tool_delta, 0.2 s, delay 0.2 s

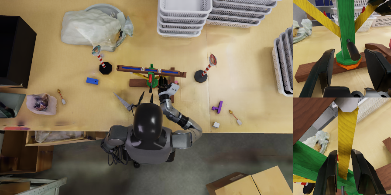R 87 1178 367, -6 19 98, 75 66 -8, 17. L 8 1233 289, 27 -4 96, 96 5 -27, 42. Camera 1340, 0 98 22, 100 0 0

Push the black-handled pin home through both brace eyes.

R500500500500500500483 L496510497505500496501
